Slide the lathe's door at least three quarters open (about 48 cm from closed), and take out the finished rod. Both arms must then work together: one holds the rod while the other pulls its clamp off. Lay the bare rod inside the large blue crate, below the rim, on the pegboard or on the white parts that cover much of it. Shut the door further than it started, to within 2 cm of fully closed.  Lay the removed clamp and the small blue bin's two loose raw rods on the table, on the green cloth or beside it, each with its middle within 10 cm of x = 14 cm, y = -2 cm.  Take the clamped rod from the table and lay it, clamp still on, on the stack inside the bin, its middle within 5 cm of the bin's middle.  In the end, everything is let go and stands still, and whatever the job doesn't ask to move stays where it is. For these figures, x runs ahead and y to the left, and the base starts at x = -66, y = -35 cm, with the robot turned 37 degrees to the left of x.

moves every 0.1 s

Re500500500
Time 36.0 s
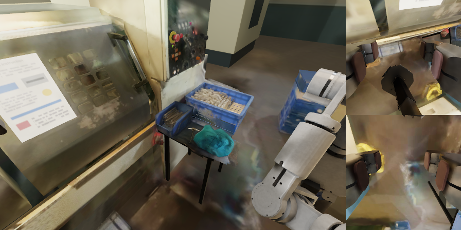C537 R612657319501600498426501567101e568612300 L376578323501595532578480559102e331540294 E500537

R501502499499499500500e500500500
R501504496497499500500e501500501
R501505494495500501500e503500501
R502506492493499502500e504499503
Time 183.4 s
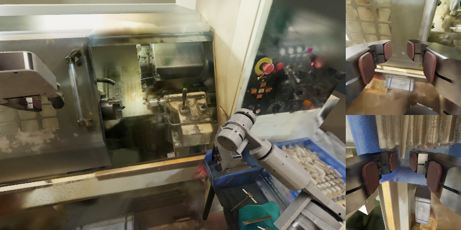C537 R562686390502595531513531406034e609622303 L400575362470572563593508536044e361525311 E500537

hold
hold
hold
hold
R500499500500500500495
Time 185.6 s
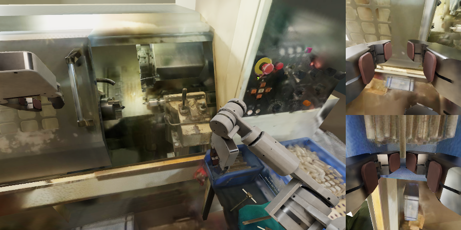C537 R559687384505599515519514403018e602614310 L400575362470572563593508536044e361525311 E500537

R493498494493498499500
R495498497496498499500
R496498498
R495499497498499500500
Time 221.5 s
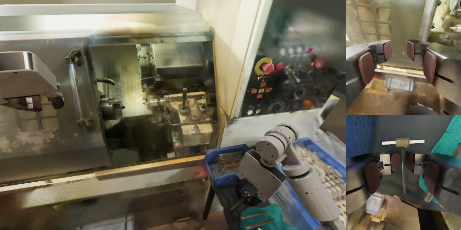C537 R588699349498600503550503413023e616638285 L400575362470572563593508536044e361525311 E500537

R500499500500500500495
R500499500
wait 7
R500500499
R501500500
R500501500
hold
hold
hold
R500500500
R500501500
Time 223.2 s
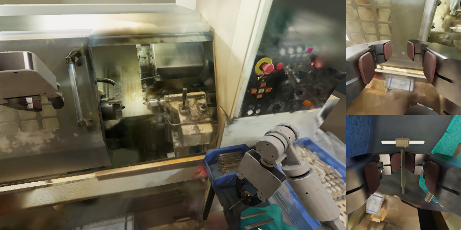C537 R588699349498600503550503413019e616638285 L400575362470572563593508536044e361525311 E500537

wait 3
R500499500
R500498500
hold
hold
R500499501
R499500501
R499500501
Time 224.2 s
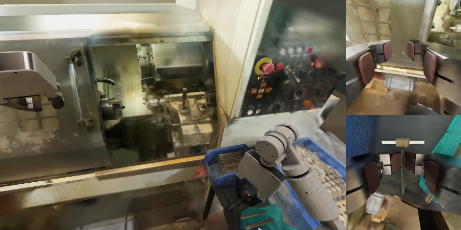C537 R588699349498600503550503413018e616637285 L400575362470572563593508536044e361525311 E500537

hold
R500500501
hold
R500500500
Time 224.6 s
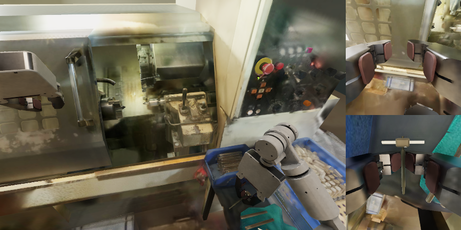C537 R588699350498600503550504413019e615637285 L400575362470572563593508536044e361525311 E500537

hold
R500500500
R500500500
R500500500
R500501500
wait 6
R500499500
R500498500
R500498500
R500498500
R500498500
R500498500
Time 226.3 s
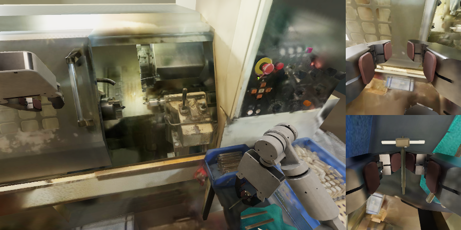C537 R588699349498600503550503413019e615637285 L400575362470572563593508536044e361525311 E500537

R500498500
R500498500
R500498500
R500498500
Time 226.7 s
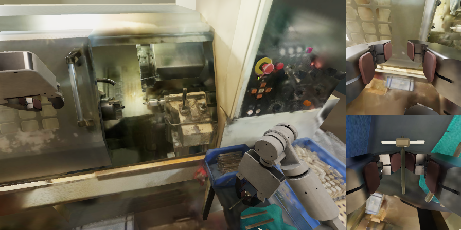C537 R588699349498600502550503413018e615637285 L400575362470572563593508536044e361525311 E500537

R500497500
R500498500
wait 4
R500501501
hold
R500501501
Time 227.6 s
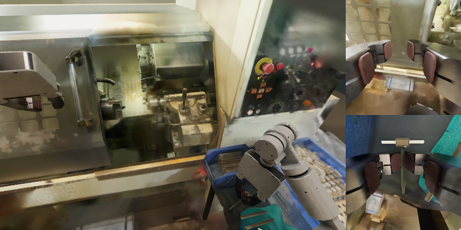C537 R588699349498600502550503413018e615637285 L400575362470572563593508536044e361525311 E500537

hold
hold
hold
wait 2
R500500500500500500495
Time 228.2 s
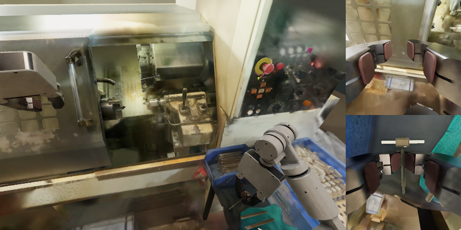C537 R588699349498600502550503413019e615637285 L400575362470572563593508536044e361525311 E500537

R500500500500500500495
hold
hold
hold
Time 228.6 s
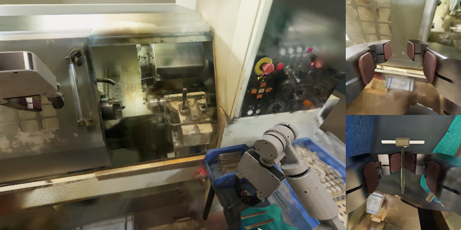C537 R588699349498600503550503413014e615637285 L400575362470572563593508536044e361525311 E500537

hold
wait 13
R500499500
R500498500
R500497500
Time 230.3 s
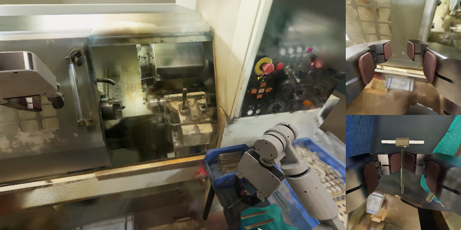C537 R588699349498600503550503413014e615637286 L400575362470572563593508536044e361525311 E500537

R500498500
R500498500
R500497500
R500497500
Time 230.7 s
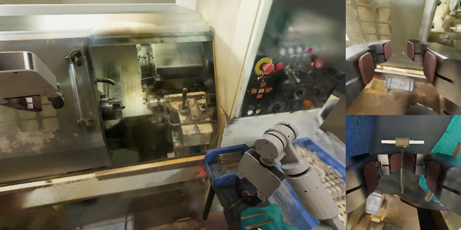C537 R588698349498600502550503413014e615637286 L400575362470572563593508536044e361525311 E500537

R500497500
R500496500
R500495500
R500495501
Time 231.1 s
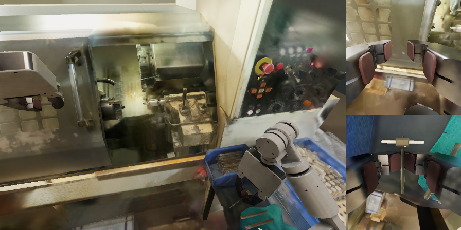C537 R588697349498600502550503414014e615637286 L400575362470572563593508536044e361525311 E500537

R500494501
R500496500
hold
hold
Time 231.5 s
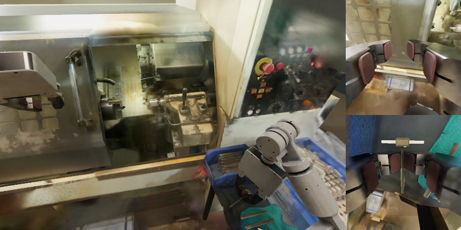C537 R588696349498600502550503414014e614636288 L400575362470572563593508536044e361525311 E500537

hold
R498490502501503497500
R497480503502506494500
R495476503502506494500
R495475503502507494500
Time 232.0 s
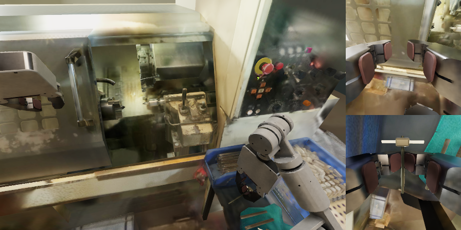C537 R587688349506600504542501409014e608633292 L400575362470572563593508536044e361525311 E500537

R496474504502507493500
R495474504502506493500
R494474504503507493500
R495475504503507493500
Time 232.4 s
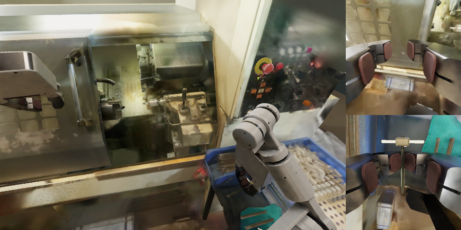C537 R586678351517598506533500405014e600628297 L400575362470572563593508536044e361525311 E500537

R493474506502506493500e488479519
R491472509502506493500e489475522
R488472516502505494500
R483474518502505495500
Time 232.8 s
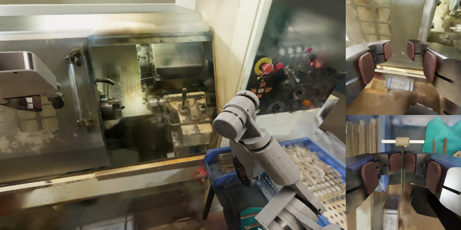C537 R581666355528596506522500403014e593618306 L400575362470572563593508536044e361525311 E500537

R486482516502503497500
R491491513e500482512
R494494512500501499500e505483512
R497493513
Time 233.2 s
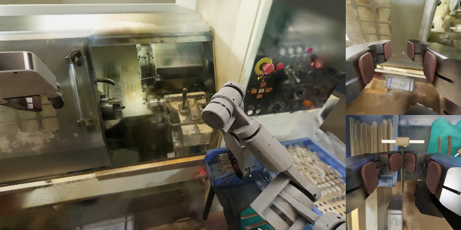C537 R577662361530595507520501402014e590610311 L400575362470572563593508536044e361525311 E500537

R495493512
R494494512500501499500
R496495509
R497497509
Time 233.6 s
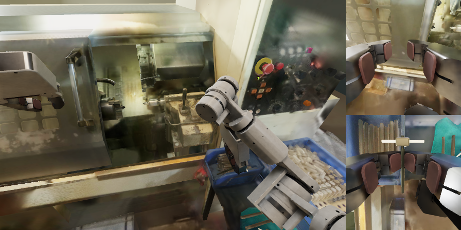C537 R575660366531595507519501402014e588605314 L400575362470572563593508536044e361525311 E500537

R498499512e506488507
R498500514e506487508
R501499515
R499499514
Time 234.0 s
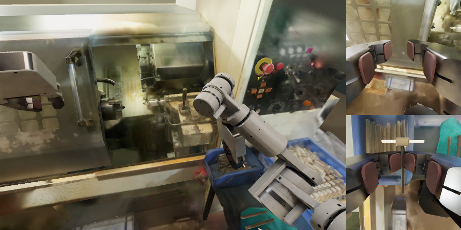C537 R574660371531595507519501402014e589600316 L400575362470572563593508536044e361525311 E500537

R498499513
R498499513
R498499513
R501504510
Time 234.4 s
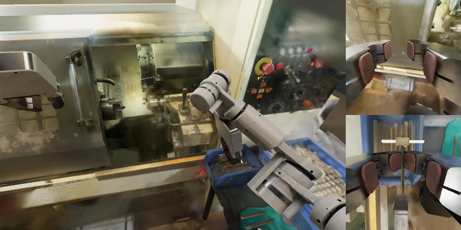C537 R573660376531595507519501402014e588597318 L400575362470572563593508536044e361525311 E500537

R504508508
R504510508
R504510508
R504510508
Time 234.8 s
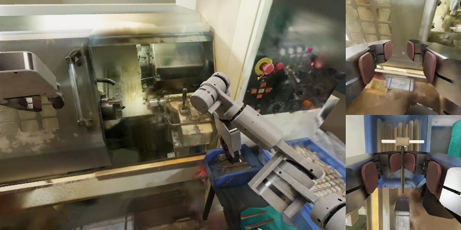C537 R573664381531595507519501402014e588596318 L400575362470572563593508536044e361525311 E500537

R504510508
R505510508e506498502
R503506504e505497502
R505506502
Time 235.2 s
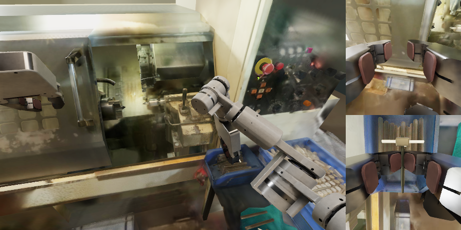C537 R575668384531595507519501402014e590596319 L400575362470572563593508536044e361525311 E500537

R505510501
R506511501
R506511501
R505510501
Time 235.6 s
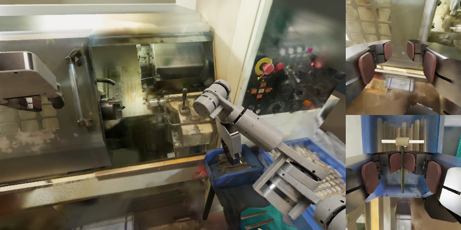C537 R577672385531595507519501402014e592598318 L400575362470572563593508536044e361525311 E500537

R504509500
R504508500
R504507500
R503506500
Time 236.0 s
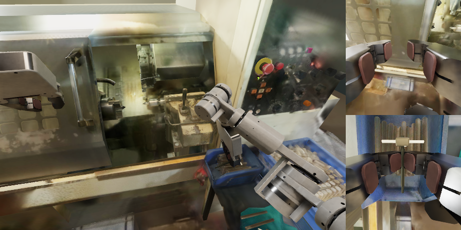C537 R579675385531595507519501402014e593600317 L400575362470572563593508536044e361525311 E500537

R503505500
R503505500
R502505501
R502504500
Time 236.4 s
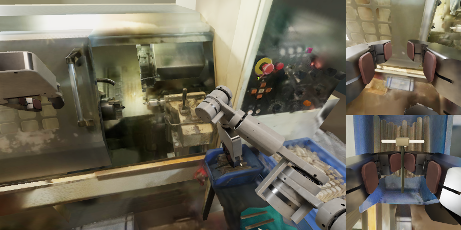C537 R580677385531595507519501402014e594601317 L400575362470572563593508536044e361525311 E500537

R502503500
R502504500
R502503500
R502503500
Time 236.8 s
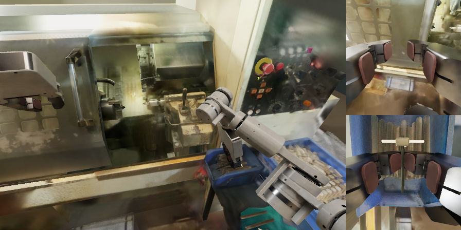C537 R580679385531595507519501402014e594602317 L400575362470572563593508536044e361525311 E500537

R501502500
R501502500
R501502500
R501502500
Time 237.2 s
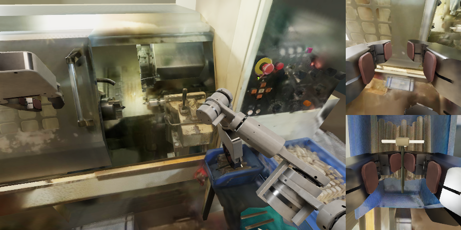C537 R581680385531595507519501402014e595602316 L400575362470572563593508536044e361525311 E500537

R501502500
R501502500
R501502500
R501502500
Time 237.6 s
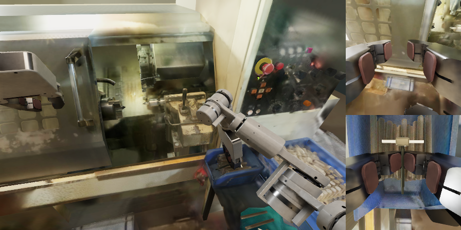C537 R581681385531595507519501402013e595603316 L400575362470572563593508536044e361525311 E500537

R501500500500500500507
R500499500500500500507
R500499500500500500507
R500498500500500500505
